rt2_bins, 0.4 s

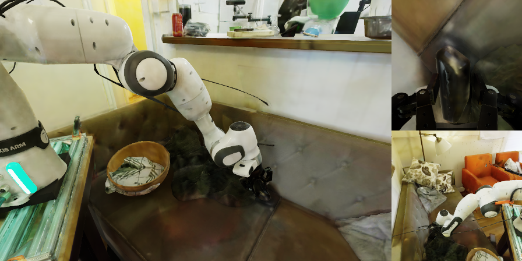R 726 -12 48, 33 -8 -94, -91 23 -34, 50. Camera 272 -497 687, 28 83 -49, 94 -34 -3

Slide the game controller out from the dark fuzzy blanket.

0 127 128 128 128 128 128 101
